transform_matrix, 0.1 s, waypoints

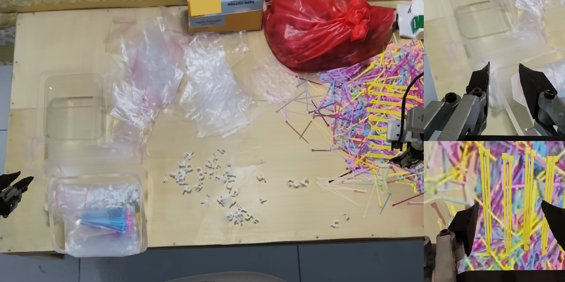R 397 -463 24, 13 16 -98, 96 -26 9, 63. L 388 318 194, 52 -36 -78, -42 -90 13, 28. Camera 122 -11 1178, 28 -4 -96, -13 -99 0
right matrix: 0.236 0.963 0.133 0.397 0.953 -0.256 0.161 -0.463 0.189 0.089 -0.978 0.024; gripper: 0.063
left matrix: 0.743 -0.420 0.521 0.388 -0.257 -0.898 -0.358 0.318 0.618 0.132 -0.775 0.194; gripper: 0.028

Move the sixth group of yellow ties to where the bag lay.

right matrix: 0.236 0.962 0.135 0.432 0.953 -0.256 0.160 -0.470 0.189 0.090 -0.978 0.023
left matrix: 0.744 -0.420 0.520 0.387 -0.256 -0.898 -0.358 0.318 0.617 0.133 -0.776 0.194
